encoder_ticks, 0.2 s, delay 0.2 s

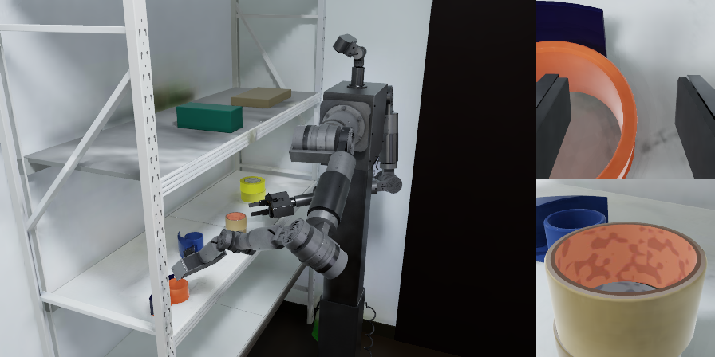R joints 84 -97 -119 -87 -1 3 -7, 385 40 121, 86 49 -13, 50 -87 0, 80. L joints 94 26 -51 -107 -21 18 -34, 418 513 82, 66 -31 -69, -42 -91 1, 33. Camera -332 1656 900, 35 -87 -34, -93 -37 0
3009,949,691,1061,2032,2082,1965,80,3116,2342,1466,832,1804,2256,1665,33

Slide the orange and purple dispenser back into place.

3009,949,691,1061,2032,2082,1965,80,3122,2338,1462,830,1803,2253,1664,32
